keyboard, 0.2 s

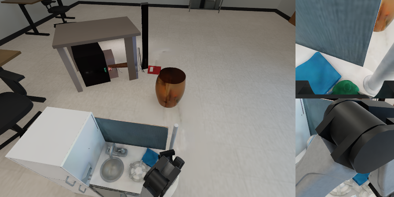R 106 1015 365, -23 53 82, 97 4 25, 42. Camera 1031, 0 73 69, 100 0 0

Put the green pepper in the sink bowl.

> d1 r5 s2 x7
